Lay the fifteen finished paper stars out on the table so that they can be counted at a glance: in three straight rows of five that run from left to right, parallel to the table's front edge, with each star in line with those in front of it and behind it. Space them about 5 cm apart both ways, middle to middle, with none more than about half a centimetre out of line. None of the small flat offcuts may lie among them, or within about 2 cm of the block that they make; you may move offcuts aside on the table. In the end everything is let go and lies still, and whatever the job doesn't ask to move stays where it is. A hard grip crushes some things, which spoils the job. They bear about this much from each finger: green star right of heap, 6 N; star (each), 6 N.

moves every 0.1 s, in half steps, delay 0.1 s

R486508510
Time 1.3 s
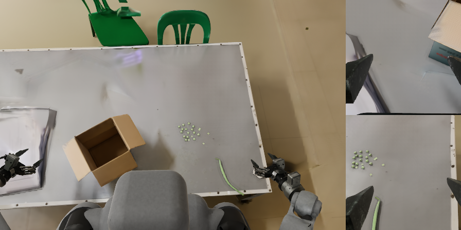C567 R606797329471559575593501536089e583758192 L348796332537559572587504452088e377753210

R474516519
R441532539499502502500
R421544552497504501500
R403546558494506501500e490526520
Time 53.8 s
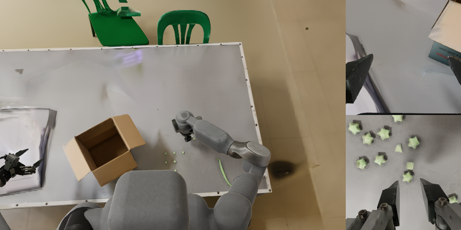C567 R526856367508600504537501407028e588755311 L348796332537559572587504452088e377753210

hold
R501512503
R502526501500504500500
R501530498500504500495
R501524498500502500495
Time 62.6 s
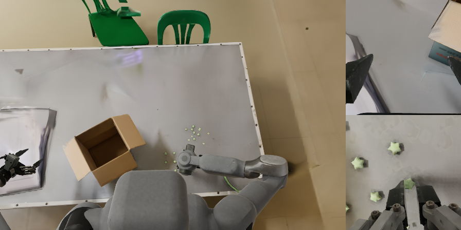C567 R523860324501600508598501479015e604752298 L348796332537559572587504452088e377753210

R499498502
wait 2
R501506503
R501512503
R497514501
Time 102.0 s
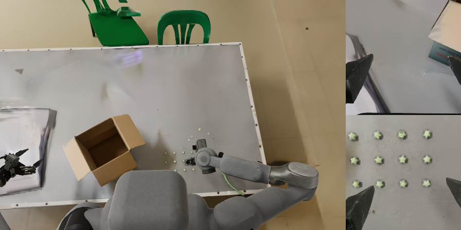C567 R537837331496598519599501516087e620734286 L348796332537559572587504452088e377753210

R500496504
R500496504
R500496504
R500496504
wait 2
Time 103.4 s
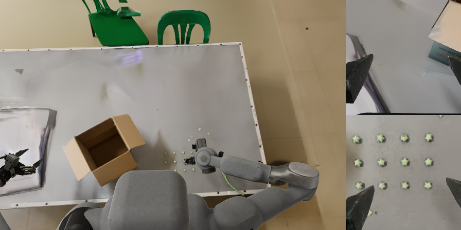C567 R536836332495598520599501516087e620734286 L348796332537559572587504452088e377753210

hold
hold
hold
hold
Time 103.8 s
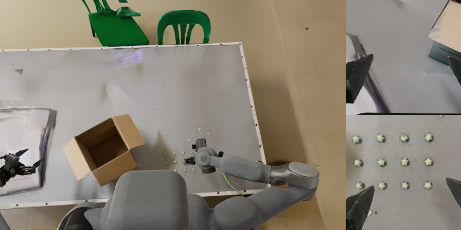C567 R536836332495598520599501516087e620734286 L348796332537559572587504452088e377753210

done
